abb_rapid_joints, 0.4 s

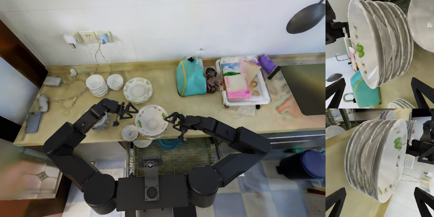R joints -62 60 59 -128 14 42 -13, 344 -106 141, 27 83 -49, 13 48 87, 99. L joints 70 -49 -68 99 -39 -24 62, 420 110 136, -16 -85 -50, 11 49 -87, 99. Camera -11 -49 1021, 46 -2 -89, -7 -100 -1
T_ROB_R: MoveAbsJ [-62.5,60.2,58.9,-128.2,14.0,42.5,-12.5], vmax, fine, tool0;
T_ROB_R: g_MoveTo 99.0;
T_ROB_L: MoveAbsJ [69.9,-49.0,-67.7,98.6,-39.1,-23.5,62.2], vmax, fine, tool0;
T_ROB_L: g_MoveTo 99.2;

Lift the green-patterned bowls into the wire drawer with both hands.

T_ROB_R: MoveAbsJ [-56.8,56.5,62.9,-126.8,20.2,39.4,-10.9], vmax, fine, tool0;
T_ROB_L: MoveAbsJ [66.0,-45.8,-70.5,95.4,-43.4,-17.0,64.7], vmax, fine, tool0;
